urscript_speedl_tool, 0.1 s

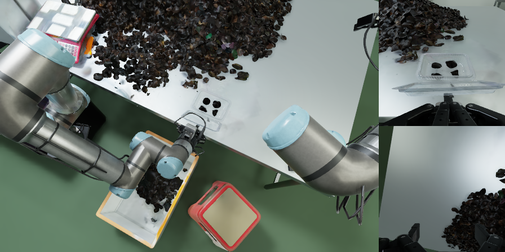R 628 587 569, 2 88 47, -100 -1 5, 87. L 43 909 314, 34 65 68, 90 0 -44, 0. Camera 1009, 1 94 33, 100 -1 0

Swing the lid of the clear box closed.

speedl(in_tool([0.000, 0.000, 0.000, 0.00, 0.00, 0.00]), a=5) # right
rq_move(0) # right
speedl(in_tool([0.072, 0.001, 0.019, 0.00, -0.02, 0.01]), a=5) # left
rq_move(254) # left
